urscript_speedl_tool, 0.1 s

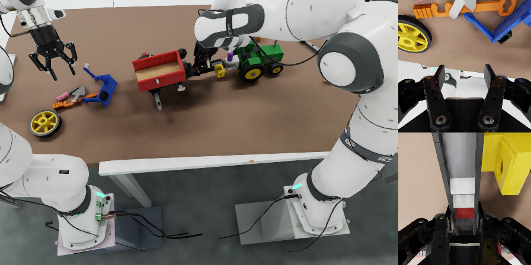R -7 846 694, -33 94 -9, 25 -1 -97, 34. L -461 750 591, 21 83 -52, 93 -1 37, 59. Camera 914, 0 90 44, 100 0 0

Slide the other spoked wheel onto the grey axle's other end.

speedl(in_tool([0.000, 0.000, 0.000, 0.00, 0.00, 0.00]), a=5) # right
rq_move(254) # right
speedl(in_tool([-0.024, -0.139, 0.033, -0.01, -0.25, -0.02]), a=5) # left
rq_move(81) # left
